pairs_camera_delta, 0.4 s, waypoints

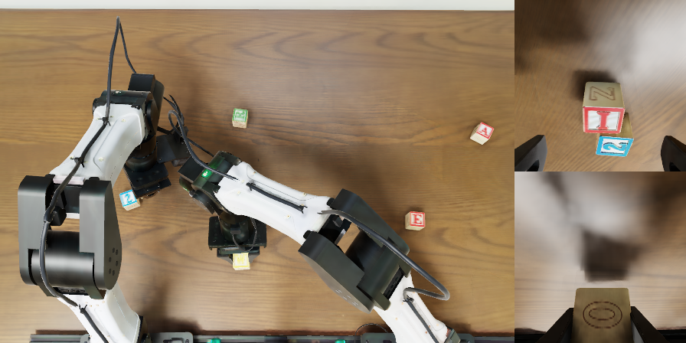R -30 163 876, 5 68 73, 100 -4 -2, 30. L -225 14 900, -18 42 89, 47 83 -30, 70. Camera 920, 0 -33 -95

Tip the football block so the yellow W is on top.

R: position x=-8 y=-4 z=+1 rotation rx=+0.8 ry=-1.6 rz=+0.4 grip=-10 | L: position x=+0 y=+0 z=+0 rotation rx=-0.2 ry=+0.1 rz=+0.0 grip=-1
